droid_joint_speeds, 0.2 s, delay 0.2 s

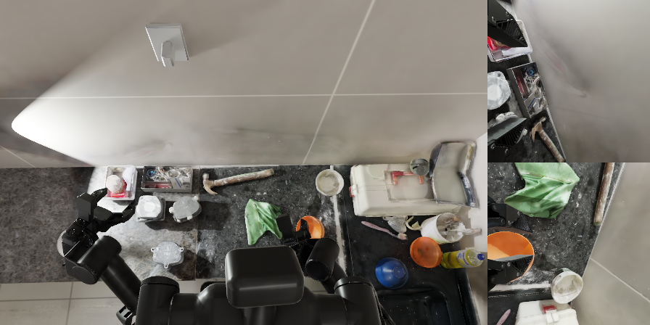R joints 15 -25 24 -142 -57 74 -72, 298 -166 146, 61 -18 -77, 16 -92 35, 35. L joints 4 8 48 -130 -30 47 -90, 372 451 291, 76 -29 -58, -36 -93 -2, 103. Camera 43 25 1434, 36 1 -93, 1 -100 -1

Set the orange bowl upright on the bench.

[0.38, -0.49, -0.15, -0.07, 0.23, -0.37, 0.20, 0.52, 0.00, 0.00, 0.00, 0.00, 0.00, 0.00, 0.00, 0.00]
